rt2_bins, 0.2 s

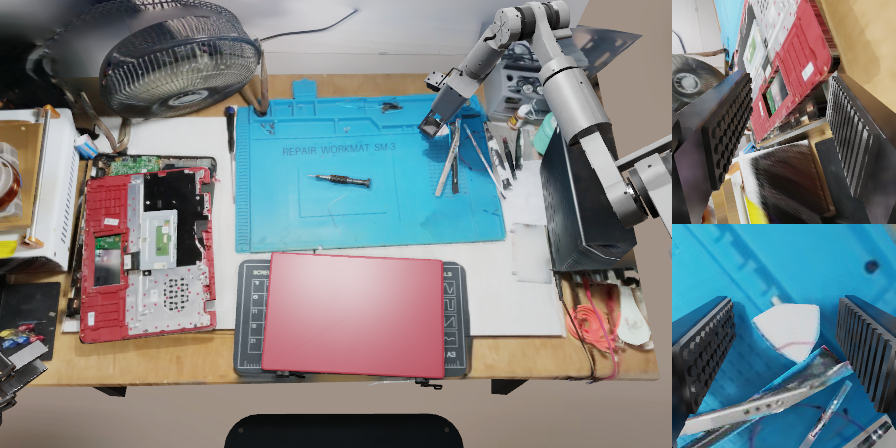R 663 -165 30, 12 16 -98, 79 -61 0, 52. L 223 462 91, 67 -57 -48, -37 30 -88, 38. Camera 15 18 1130, 38 0 -93, 0 -100 0

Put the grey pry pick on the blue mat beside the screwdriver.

0 131 124 123 128 128 127 88 128 128 128 128 128 128 129
